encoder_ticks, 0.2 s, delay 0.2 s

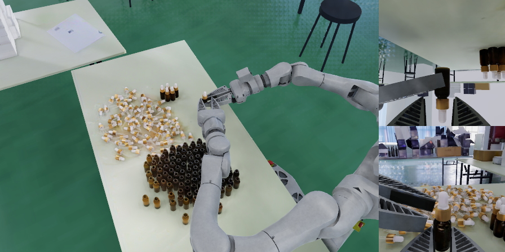R joints -39 -55 -44 -103 61 -25 27, 649 13 93, 47 84 -26, 87 -49 0, 20. L joints -1 77 94 -133 92 -9 -18, 629 37 127, 75 -59 -28, 62 79 0, 36. Camera -7 719 1096, 47 -43 -77, -68 -73 0
1605,1425,1547,878,2742,1763,2353,20,2037,2922,3122,540,3093,1942,1844,36

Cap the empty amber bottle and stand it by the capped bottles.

1610,1472,1541,917,2731,1752,2266,9,2015,3035,3113,456,3082,1920,1872,38
